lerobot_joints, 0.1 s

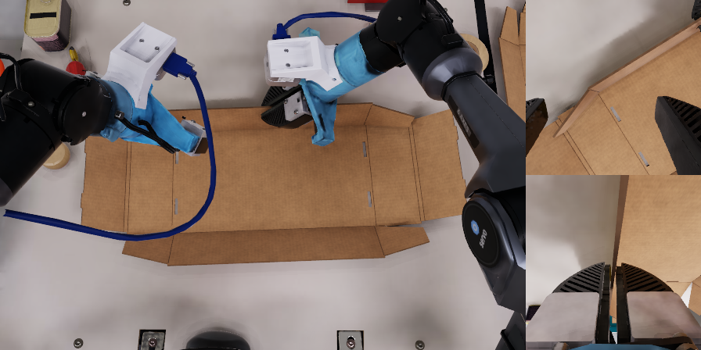R joints 12 124 -94 44 67 -100, 398 -37 203, -8 63 -77, -100 -9 3, 4. L joints -25 97 -73 -2 49 6, 368 112 247, 33 -18 -93, -49 -87 0, 95. Camera 122 -29 834, 27 1 -96, 0 -100 -1
{"right_j1.pos": 12.2, "right_j2.pos": 123.8, "right_j3.pos": -94.1, "right_j4.pos": 43.5, "right_j5.pos": 67.5, "right_j6.pos": -99.8, "right_grip.pos": 4, "left_j1.pos": -25.4, "left_j2.pos": 97.4, "left_j3.pos": -73.3, "left_j4.pos": -2.5, "left_j5.pos": 48.7, "left_j6.pos": 5.8, "left_grip.pos": 99}

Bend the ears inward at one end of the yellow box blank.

{"right_j1.pos": 12.3, "right_j2.pos": 123.9, "right_j3.pos": -93.9, "right_j4.pos": 42.8, "right_j5.pos": 67.3, "right_j6.pos": -99.7, "right_grip.pos": 0, "left_j1.pos": -24.5, "left_j2.pos": 97.5, "left_j3.pos": -73.3, "left_j4.pos": -3.3, "left_j5.pos": 49.0, "left_j6.pos": 8.9, "left_grip.pos": 100}
